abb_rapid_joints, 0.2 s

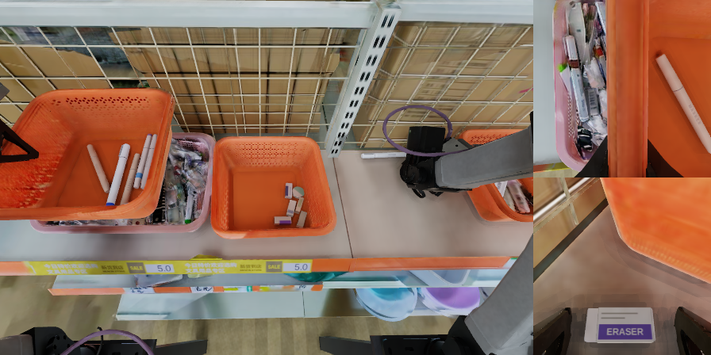R joints -5 120 52 18 44 38, 413 -466 14, 40 -74 -54, -87 -49 2, 67. L joints 27 88 85 -73 20 20, 307 402 221, 36 -21 -91, 3 -97 23, 13. Camera 53 4 553, 53 -2 -85, -1 -100 1
T_ROB_R: MoveAbsJ [-5.1,119.7,51.9,18.2,44.1,37.5], vmax, fine, tool0;
T_ROB_R: g_MoveTo 66.6;
T_ROB_L: MoveAbsJ [26.6,88.2,85.4,-73.2,20.1,20.5], vmax, fine, tool0;
T_ROB_L: g_MoveTo 13.3;

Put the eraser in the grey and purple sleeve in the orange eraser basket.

T_ROB_R: MoveAbsJ [-5.1,119.9,52.2,18.0,43.3,37.5], vmax, fine, tool0;
T_ROB_R: g_MoveTo 67.5;
T_ROB_L: g_MoveTo 0.0;
